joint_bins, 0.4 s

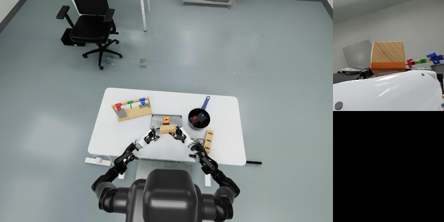R joints 19 -19 50 102 -37 -15 -16, 404 -7 159, 23 88 42, 93 -7 -35, 42, tips -53 105 197, -55 182 186, -63 128 153, -84 130 144, -104 131 134. L joints -9 16 -51 -79 39 -15 -16, 393 63 120, 20 -72 66, 93 -7 -35, 61, tips 39 112 194, 40 194 190, 56 130 159, 76 134 150, 96 137 141. Camera 67 10 1147, 43 2 -90, 7 -100 2

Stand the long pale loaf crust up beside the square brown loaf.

128 128 128 128 128 128 128 0 128 128 128 128 128 128 128 128 128 128 128 128 128 128 128 125 127 128 122 127 134 135 177 128 128 128 128 128 128 128 128 128 128 128 128 128 128 128
